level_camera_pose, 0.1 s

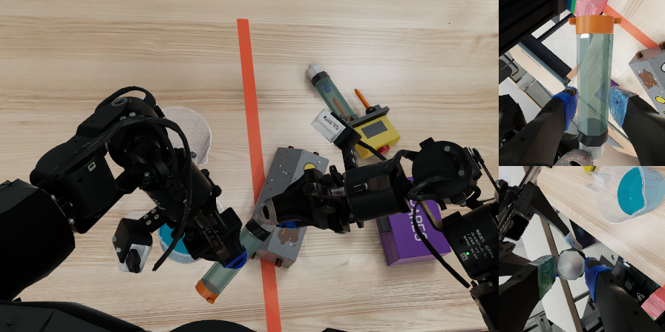R 144 656 221, -79 61 -8, 59 79 18, 23. L 108 684 183, 61 70 -37, -27 63 73, 27. Camera 865, 17 91 39, 98 -18 0
R536664305421561492559579518023 L527671296561570463473563573027

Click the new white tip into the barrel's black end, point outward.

R535665304421561492559579519000 L527671296562570463473563573000
